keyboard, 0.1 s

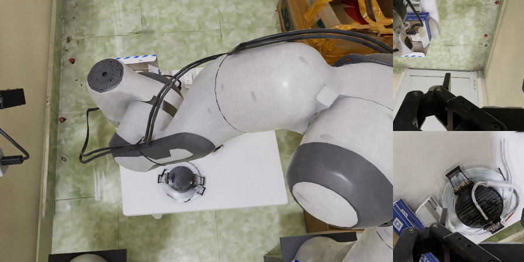R -154 898 283, 2 100 -1, -43 0 -90, 88. L -357 569 247, -3 88 48, -100 1 -9, 88. Camera 952, 0 95 31, 100 0 0

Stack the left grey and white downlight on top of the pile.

R> f7
